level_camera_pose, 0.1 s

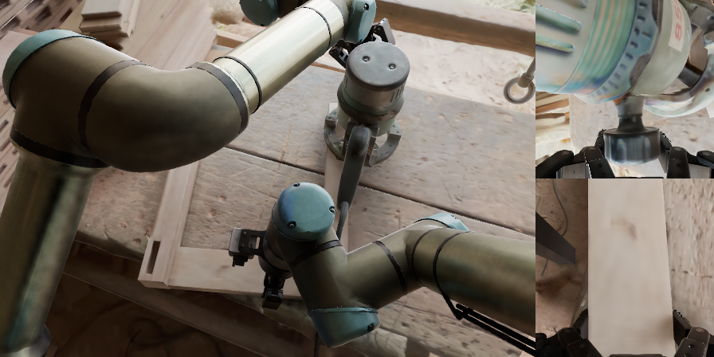R -53 754 244, -21 97 7, 14 -4 99, 80. L 185 622 630, 58 72 -37, -66 69 31, 53. Camera 768, -7 85 52, 100 8 0
R487689311479597507514496599080 L546655407558572463434569531053

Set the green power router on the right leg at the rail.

R486688310478597507514496599039 L547655406558573462434569531012
